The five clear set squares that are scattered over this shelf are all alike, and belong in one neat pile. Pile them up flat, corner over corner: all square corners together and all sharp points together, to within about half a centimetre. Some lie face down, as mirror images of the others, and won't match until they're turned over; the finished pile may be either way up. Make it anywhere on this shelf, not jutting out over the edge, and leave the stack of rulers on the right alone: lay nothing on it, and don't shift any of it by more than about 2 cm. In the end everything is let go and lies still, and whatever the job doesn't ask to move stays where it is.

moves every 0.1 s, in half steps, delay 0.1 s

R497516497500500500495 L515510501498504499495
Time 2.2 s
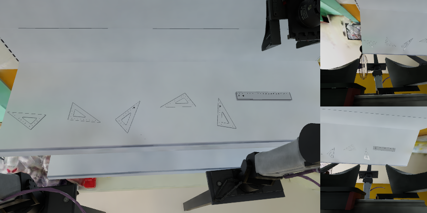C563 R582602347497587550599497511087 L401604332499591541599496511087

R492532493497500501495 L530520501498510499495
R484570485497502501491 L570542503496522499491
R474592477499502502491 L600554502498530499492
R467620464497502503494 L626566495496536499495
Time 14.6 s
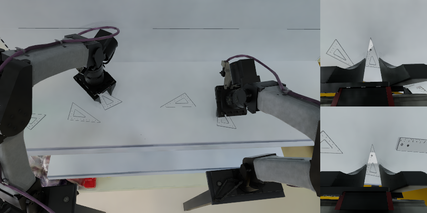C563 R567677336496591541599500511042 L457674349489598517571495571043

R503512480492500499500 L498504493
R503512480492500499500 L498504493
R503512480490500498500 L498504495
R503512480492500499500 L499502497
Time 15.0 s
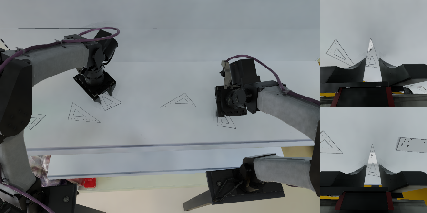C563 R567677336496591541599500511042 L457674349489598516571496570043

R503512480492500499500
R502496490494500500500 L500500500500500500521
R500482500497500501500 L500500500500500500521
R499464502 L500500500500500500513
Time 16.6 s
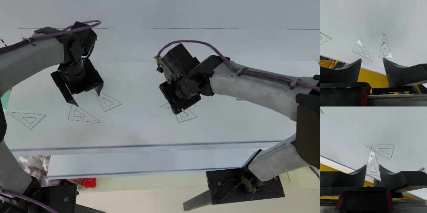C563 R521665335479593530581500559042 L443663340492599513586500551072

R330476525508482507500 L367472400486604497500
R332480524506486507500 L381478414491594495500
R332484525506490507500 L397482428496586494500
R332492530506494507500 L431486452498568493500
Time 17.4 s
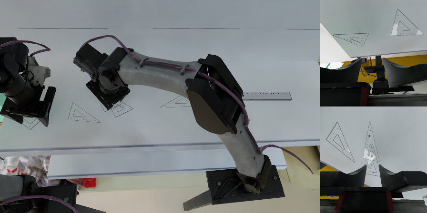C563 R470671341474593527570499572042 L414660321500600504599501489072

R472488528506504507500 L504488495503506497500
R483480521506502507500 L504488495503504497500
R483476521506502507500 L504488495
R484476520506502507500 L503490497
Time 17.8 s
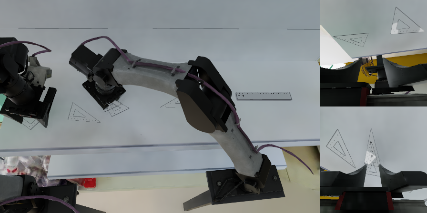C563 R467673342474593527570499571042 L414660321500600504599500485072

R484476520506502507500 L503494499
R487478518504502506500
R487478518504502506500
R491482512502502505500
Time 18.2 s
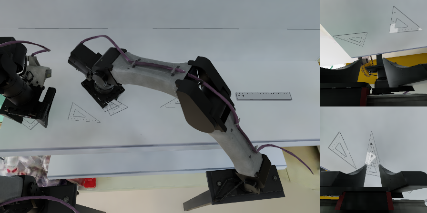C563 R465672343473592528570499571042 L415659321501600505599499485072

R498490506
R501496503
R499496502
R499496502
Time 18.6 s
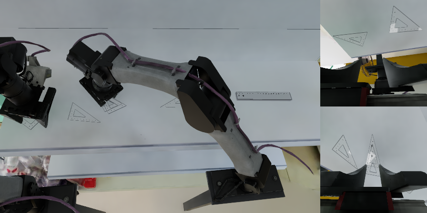C563 R464671344472591529570499571042 L415659321501600505599499485072

hold
hold
hold
R495508509499500497500
R487514517
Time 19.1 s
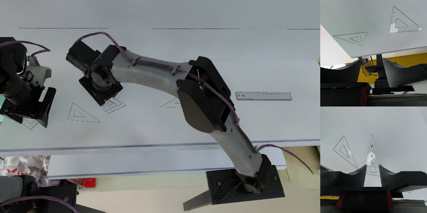C563 R464670344472591529571500571042 L415659321501600505599499485072

R487516517499498497500
R492518516497498497500
R492514516
R490512515496498499500
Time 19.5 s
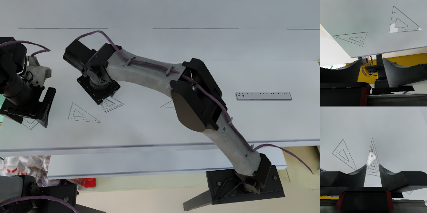C563 R462673346473592528571499570042 L415659321501600505599499485072

R494510510
R493512508
R491512507496496499500
R492512505
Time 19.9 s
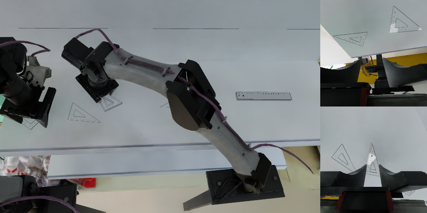C563 R461674348475593528572499570042 L415659321501600505599499485072

R494514504
R499510502
R500504500
hold
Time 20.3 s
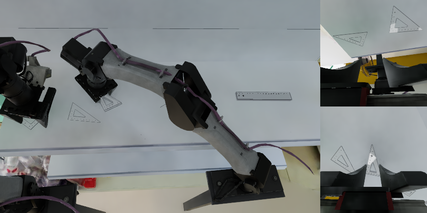C563 R460675349475593527572498570042 L415659321501600505599499485072

hold
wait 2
R500504500
hold
hold
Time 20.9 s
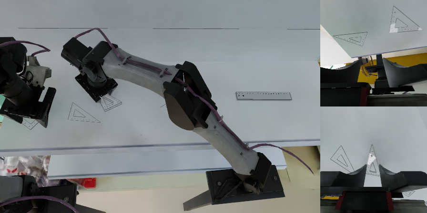C563 R460675349475593526571499571042 L415659321501600505599499485072

hold
hold
hold
R500500500500500500521
R500500500500500500521
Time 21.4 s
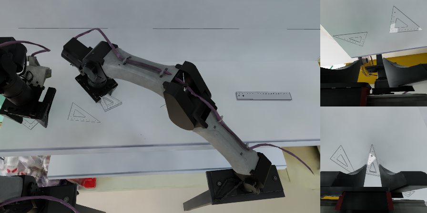C563 R460675349475593526570499571045 L415659321501600505599499485072

R500500500500500500513
hold
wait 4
R495488502501500503500
R492476505503500503500
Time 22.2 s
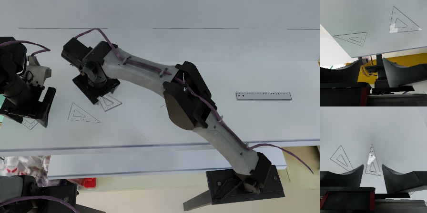C563 R460675349475593526570499571062 L415659321501600505599499485072

R492462503
R497458503
R506460496499504502500
R514462491497508501500
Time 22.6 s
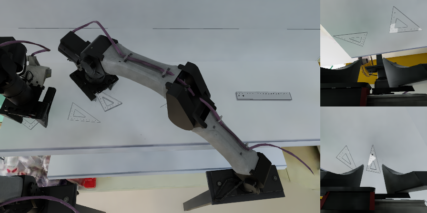C563 R459670350473593527570500571062 L415659321501600505599499485072

R557458468487528499510
R594444450478546502510
R626432435473568504505 L506502502501510498495
R633424433473580509500 L509502504499520497495
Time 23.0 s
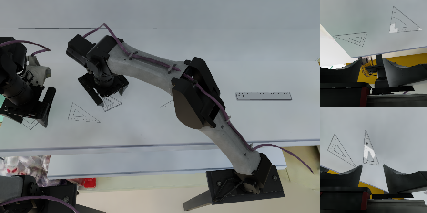C563 R471670344483596520579501562071 L415659321501600505599499485071

R637438426474590507500 L525504507498548493500
R640460421471596504500 L540506513498572489500
R622474427474592501500 L556510517498596482500
R606480436477586500500 L563514520499608480500
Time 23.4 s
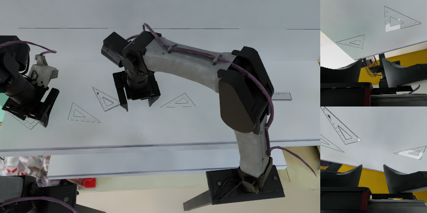C563 R495662333491599512597506523071 L418658322504600506594498465067

R574484451485566501500 L569520520500616478500
R552486464489548500500 L573522522500620477500
R528488477495528502500 L577522523503620475500
R517488483497518501500 L582524525504622474500
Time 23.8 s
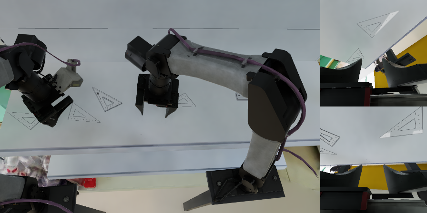C563 R507661327495600506599505491071 L428659326515599501561492422067

R515488484499510502500 L588524523506620472500
R514488486500506500500 L592526522510620469500
R514488486 L588528517510608469500
R513488488 L582530514511596472500
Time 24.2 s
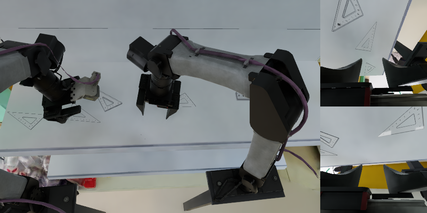C563 R507661327495600506599505487071 L441661329524597494508492401067

R510490491 L566532506507572477500
R507494494 L554532506505552481500
R503500497 L538526502501534485500
L528522494497522490500
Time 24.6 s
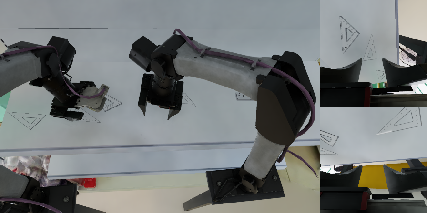C563 R508660326494600506599506485071 L448663330530595490475498403067

L523520491497514492500
L521520491494510493500
L520520488494508493500
L520520488493508495500
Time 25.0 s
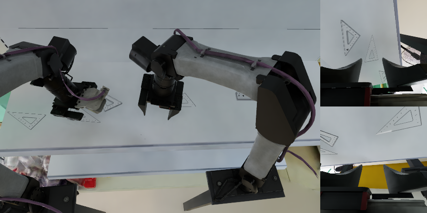C563 R508660326495600506599506485071 L449664330531595490470499405067

L515516489493506495500
L509512488494504498500
L503508493
L500506494
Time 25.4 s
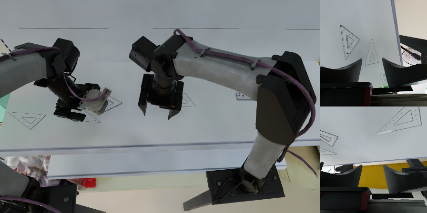C563 R508660326495600506599506485071 L452665330533594487467498405067

L498506493
L498504495
hold
hold
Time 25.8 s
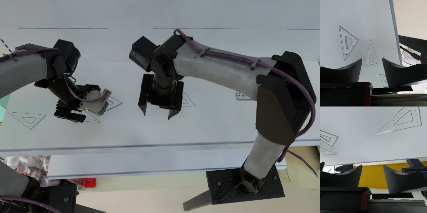C563 R508660326495600506599506485071 L452666329533594486467498406067

hold
L499518497500502500500
L499530497497504501500
L498528493
L499524497
L499520502
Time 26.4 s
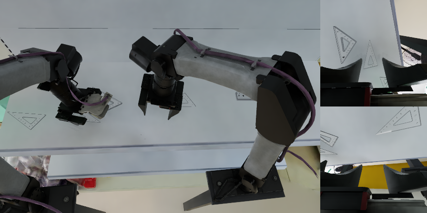C563 R508660326495600506599506485071 L452670329532593484466496406067

L499520502500504500500
L500516500
L500514500
L500514500
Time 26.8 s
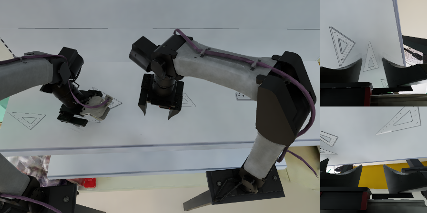C563 R508660326495600506599506485071 L452673329532593484465496407067

L500514500
L500512500
L500510500
L498512499
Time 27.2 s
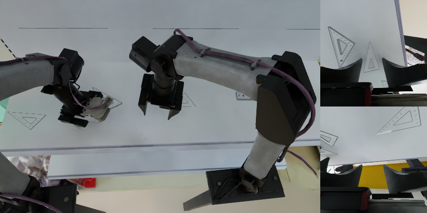C563 R508660326495600506599506485071 L452674329532593484464497407067

L499512497
L499512497
L497512497499500502495
L497512497497500501495
L497512497497500501491
L497512497499500502491
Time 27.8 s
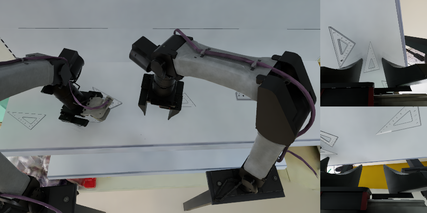C563 R508660326495600506599506485071 L452674329532593485465497407062

L497512497499500502491
L497512497499500502491
L497512497499502502491
L497512497499502502491
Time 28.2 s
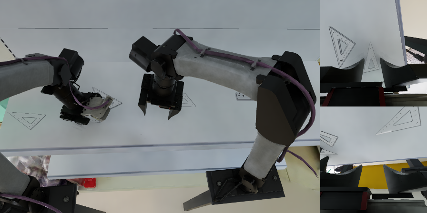C563 R508660326495600506599506485071 L452674329533593485465497406050

L496512499499502502491
L496512499499502502491
L496512499499502502491
L496512499499502502491
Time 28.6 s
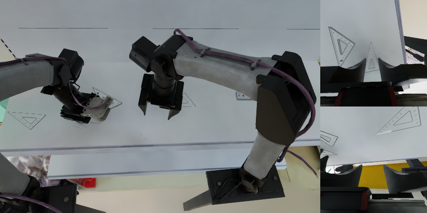C563 R508660326495600506599506485071 L452674329533593485465497406039

L496512500499502502491
L496512500499502502491
L497512501499502502495
L497512501499502502495
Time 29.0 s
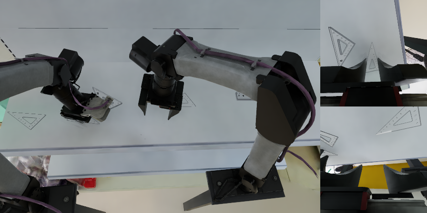C563 R508660326495600506599506485071 L452674329533593485465497406035

L496512500499502502495
L496512500499502502506
L496512500
L497512501
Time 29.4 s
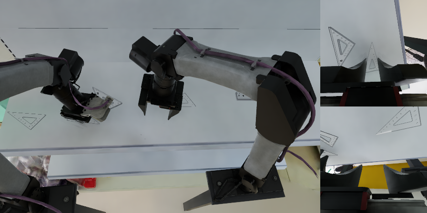C563 R508660326495600506599506485071 L452674329533593485465497406035

L497512501
L497512501
L496512500
L496512500
L498500510502502501500
L501486520506502500500
L501468520506502500500
L501452520506502500500
R495490502507504505507 L502440522505496498500
R489478506514506509507 L504436523506492496500
R473470515533514526500 L511430521495472490500
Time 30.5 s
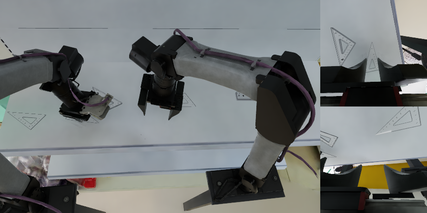C563 R509660326495600507599506485075 L452671329532593482465494407035

R451460522553522542500 L517424517487452482500
R439442515560530555500 L524424516477434476500
R437438512559536563500 L524430511467422474500
R442434506549540572500 L530434511459418472500
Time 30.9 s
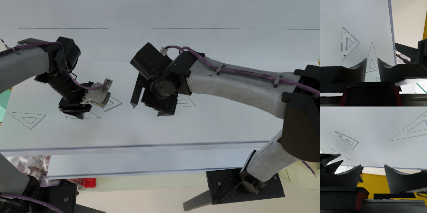C563 R499656329472589535592536483077 L454664329542589480482486403035

R447430499543542577500 L534440511451418471500
R454422487532540583500 L536442512445420470500
R458418480524536588500 L538442512441422469500
R471418474514532591500 L539438517439424468500
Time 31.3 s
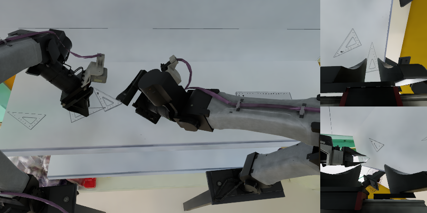C563 R486646328445556562562577486077 L457658331560577479516463408035

R481422467507528593500 L540434519435426469500
R491438467498524589500 L538430525431430467500
R499454474492522587500 L538426530427434466500
R503500493488518566500 L534420534426438465500
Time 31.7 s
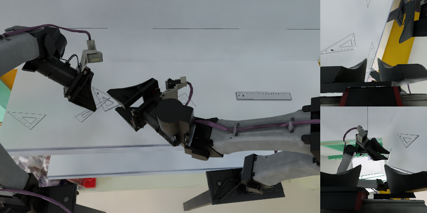C563 R480631322432513572507599489077 L461653333577561480536433435035

R504530506487516546500 L533418536424442464500
R503538514488512525500 L534416541424448464500
R501532515492510514500 L532414544420452463500
R501514509495506509500 L531420542425462467500
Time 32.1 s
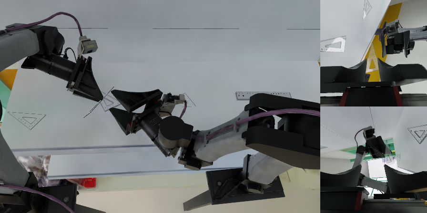C563 R479635323437499578481597486077 L465647336590541483536410475035

R500502504498502506500 L529428537430470469500
R502490501500500506500 L527444525451482477500
R501488498 L528458517465490485500
R501490498 L518468513482494491500
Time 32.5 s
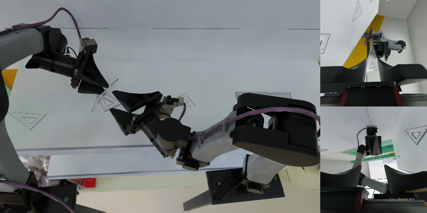C563 R480638324438500579480597485077 L469642339596524485526404511035

R501490498 L513474511490496494500
R500492500 L504478512495498496500
R501494498 L502480511
R501496498 L501484513
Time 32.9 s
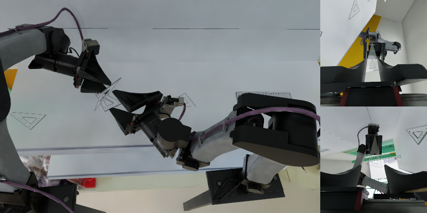C563 R480637324438499579478596485077 L471641339597521485524404517035

L502484511
L501486509
L500492504
L499496502
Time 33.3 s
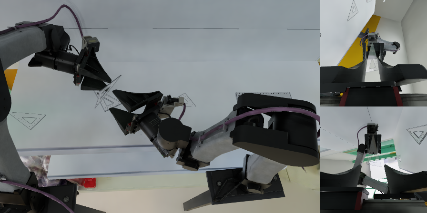C563 R480637324438498579478596485077 L471639340597520485523404516035

hold
hold
hold
hold
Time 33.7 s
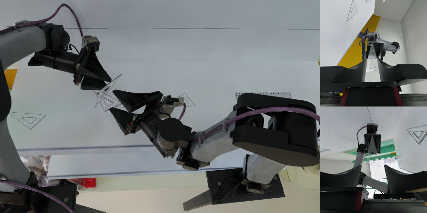C563 R480637323438498579478596485077 L471639340597520485522404516035

R488496508501502503500
R477494515
R475496516
R470492516
R473494520501502503500
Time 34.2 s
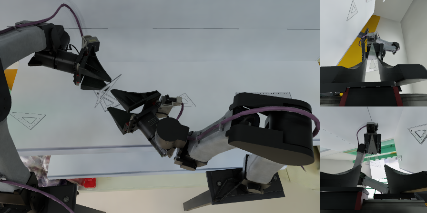C563 R478636324438497579477596485077 L471639340597520485522404517035

R474496522
R479496522
R479492522
R477496521
